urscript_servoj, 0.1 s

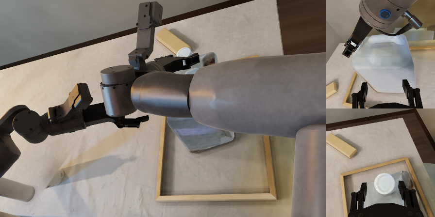R joints 103 3 -101 -86 145 -3 -80, 540 74 231, 76 -4 -65, -5 -100 0, 62. L joints -80 90 85 -121 -61 13 -32, 413 165 222, 47 -75 -46, -88 -41 -24, 69. Camera 142 -207 717, 41 48 -78, 22 -88 -43
servoj([1.7922, 0.0483, -1.7565, -1.5052, 2.5309, -0.0553, -1.3884]) # right
rq_move(38) # right
servoj([-1.3934, 1.5648, 1.4921, -2.1162, -1.0604, 0.2235, -0.5503]) # left
rq_move(12) # left

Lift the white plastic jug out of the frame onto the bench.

servoj([1.8901, 0.1049, -1.7535, -1.6021, 2.5927, -0.0565, -1.3880]) # right
rq_move(0) # right
servoj([-1.4515, 1.4855, 1.4389, -2.0777, -0.9608, 0.2858, -0.6637]) # left
rq_move(37) # left
